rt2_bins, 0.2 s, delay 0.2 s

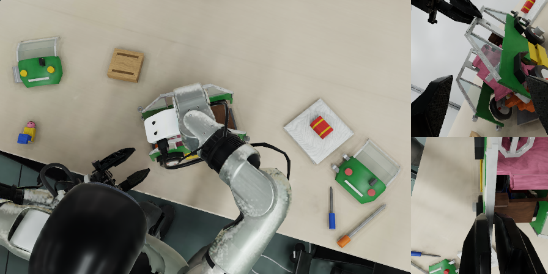R 277 -24 167, 2 -3 -100, 83 56 0, 7. L 188 75 122, 79 -61 8, -24 -43 -87, 68. Camera 55 -128 928, 28 11 -95, 36 -93 0

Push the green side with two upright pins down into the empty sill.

0 128 128 127 128 129 126 255 128 128 128 128 128 128 43
